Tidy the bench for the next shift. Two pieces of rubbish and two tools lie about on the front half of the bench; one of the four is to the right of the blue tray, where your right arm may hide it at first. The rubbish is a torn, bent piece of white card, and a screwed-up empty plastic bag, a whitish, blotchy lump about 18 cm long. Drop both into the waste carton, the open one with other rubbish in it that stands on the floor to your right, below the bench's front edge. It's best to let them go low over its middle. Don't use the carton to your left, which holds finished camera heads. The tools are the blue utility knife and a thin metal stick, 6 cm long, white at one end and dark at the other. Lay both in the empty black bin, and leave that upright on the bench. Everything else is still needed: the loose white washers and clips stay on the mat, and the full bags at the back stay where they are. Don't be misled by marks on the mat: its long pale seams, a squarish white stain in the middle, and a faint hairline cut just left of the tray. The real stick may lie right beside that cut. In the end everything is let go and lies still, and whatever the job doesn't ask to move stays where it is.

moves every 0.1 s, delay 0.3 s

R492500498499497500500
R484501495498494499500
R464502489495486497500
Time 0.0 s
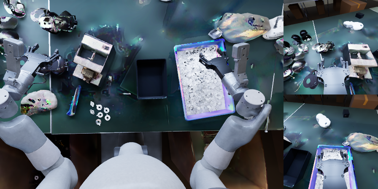C594 R583674290478561576596501527072e577664169 L421672291522559578596502472071e432666172

R448503483493479496500
R436504479492474495500
R431505477491473494500
R430505476493472493490
R431505476495472493490
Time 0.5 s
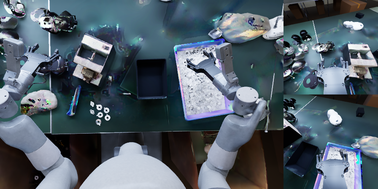C594 R565676285463567565587501549072e584662170 L421672291522559578596502472071e432666172

R432509474496473492482
R433511473498474492488e516486536
R437519469498474490482e512486538
R444527467498475487488
R450536464497477485481
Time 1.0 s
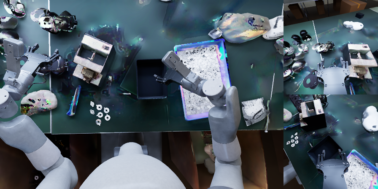C594 R529680271447578533554501584056e594656181 L421672291522559578596502472071e432666172

R454542462496478483487
R461543466496481484490e480492545
R466541472497483486500e475493540
R480531486499490491500
R487520493500495496500
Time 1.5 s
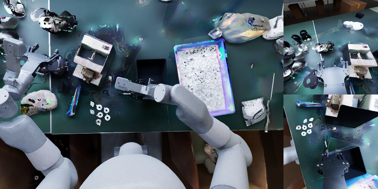C594 R503699251460591507516499599031e593652200 L421672291522559578596502472071e432666172

R495510499
R497503498
hold
hold
R499503501
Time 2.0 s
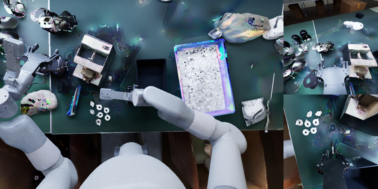C594 R495710245470595501503500600029e586652208 L421672291522559578596502472071e432666172

R498505502500498500500
R498506502
R499505501500498500500
R499505502500497500500
R499505502e501495507
R498505502e501495507
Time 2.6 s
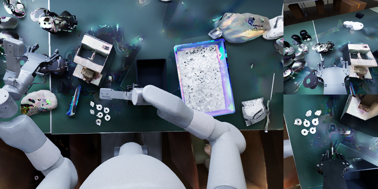C594 R495712246470595500501500600029e585652209 L421672291522559578596502472071e432666172

R500506504501499500500
R501505502
R501504500
R501505499
R500505499
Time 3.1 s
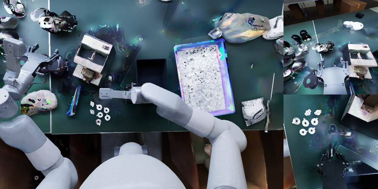C594 R494714247470595500498499600029e585651210 L421672291522559578596502472071e432666172

R500505499
R499504499
R499504499
R498504499
R499504499
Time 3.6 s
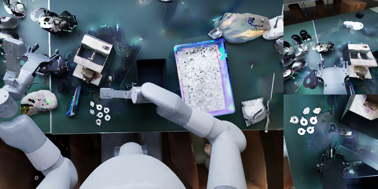C594 R494716247470595500498499600029e585651210 L421672291522559578596502472071e432666172

R499504499
R499505499
R500500500
R500500500
hold
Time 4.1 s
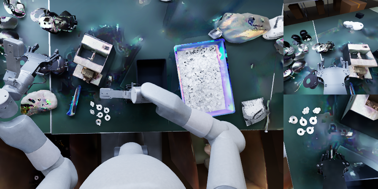C594 R494717247469595500498499600029e584652209 L421672291522559578596502472071e432666172

hold
R500501500500500500490
R500502500500500500490
R500502500500500500486
R500502500500500500492
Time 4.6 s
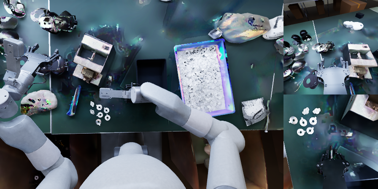C594 R494718247470595500498500600027e584652209 L421672291522559578596502472071e432666172

R500501500500500500495
hold
R499501499500500501487
R499502499500500501487
R500502499500500500492
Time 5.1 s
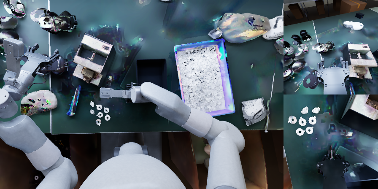C594 R494718247470595500499500600013e584652209 L421672291522559578596502472071e432666172

R500502500500500500492
R500501500500500500492
hold
R500500500
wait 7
R500494500 L495501493498503501500
R500487500 L491501486496506502500
R500473501 L476503468490513505500
R502463502 L467505454485519506500
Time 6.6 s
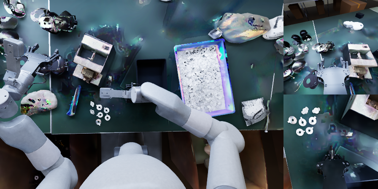C594 R494718247469595500499500600009e584652209 L421672290522559578596501471071e430665171

R512451510503498503492 L454506447482521509500e416449475
R522445517504496506492 L454508444481523510500e413427471
R544462525504498502492 L452511442479523511500
R559481527e545464497 L453513442477523512500
R558504522499501496492e537468497 L452519444474524513500e450395510
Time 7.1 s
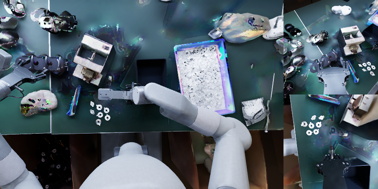C594 R494704246468595499497500600009e587647213 L412673274537573558585499447071e406654165

R552516520498502493492 L451525445471525514500e466398532
R528532510498502496492 L453535456472522514500
R510542504 L459542466473520513500
R502539497 L464545474477516512500
R499529496e496505499 L469546478480514511500
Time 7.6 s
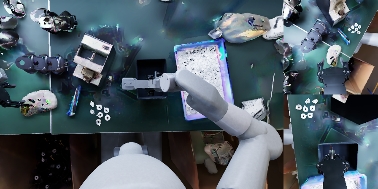C594 R517697256469595499495500600009e604634213 L389680246535593507555485418071e376606164

R500518498e498500502 L483538482487508506500
R501512500 L493527489494504503500
R500505502501499500516 L498513496
R499502500500499500516 L499504499
R499500500500500500513
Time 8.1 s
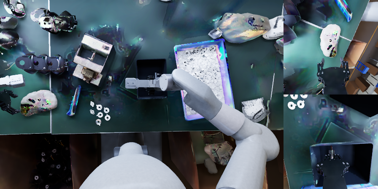C594 R519713257470595498496501600009e603638210 L375700235516593467537463415071e380586200

hold
hold
hold
hold
hold
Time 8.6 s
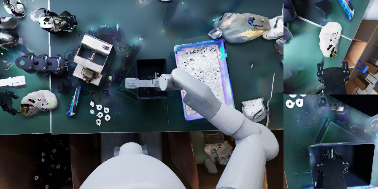C594 R519715257470595498496500600022e603637211 L374703233515593466537463415071e381588202

hold
R500489500
R500479500
R501462502
R503451503
R502456505
R502467505
R502483502e505485507
R502494502e504489504
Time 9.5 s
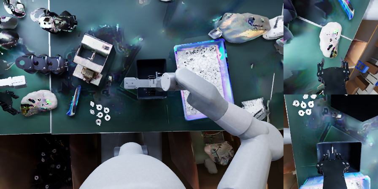C594 R519700256470595498495501600022e605633213 L374703234515593466537463415071e381588202

R505500502
R503500501
R502500500
hold
hold
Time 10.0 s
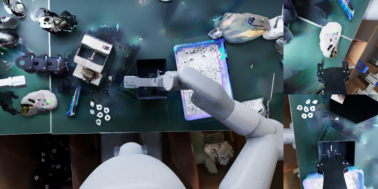C594 R519693257469595499496500600022e606628215 L374703234515593466537463415071e381588202

L501503500
L501505500
L501506499
L500506499
L500507499500499500500
L500506499
L501506498
